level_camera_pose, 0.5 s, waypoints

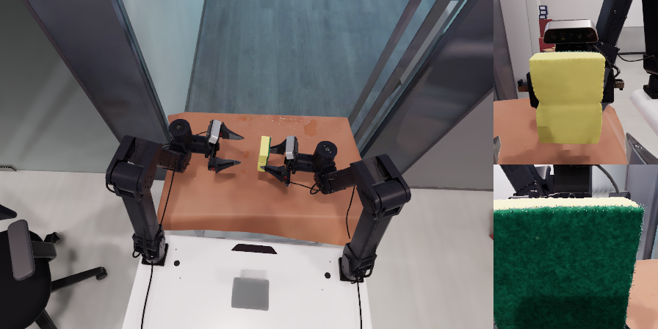R 77 792 457, -99 2 14, 14 3 99, 62. L -8 765 470, 99 1 -12, -12 -2 -99, 84. Camera 975, 2 88 48, 100 -2 0
R519698364401502514514503599062 L498691368599501488488498401084

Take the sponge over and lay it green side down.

R519697364401501514514502599055 L511688365599501488488498401084
